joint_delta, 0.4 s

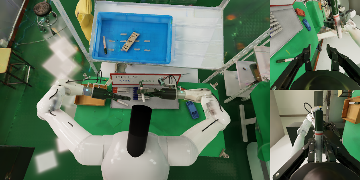R joints 84 -39 -81 53 -3 -87 59, 339 -20 335, 6 100 0, 0 0 -100, 16. L joints -111 38 121 -50 -2 89 -35, 313 48 273, -8 -96 -27, -35 -23 91, 46. Camera 32 10 1247, 33 -1 -94, 1 -100 1

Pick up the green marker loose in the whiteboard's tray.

R500507499512499510502484 L396599482486711444584501
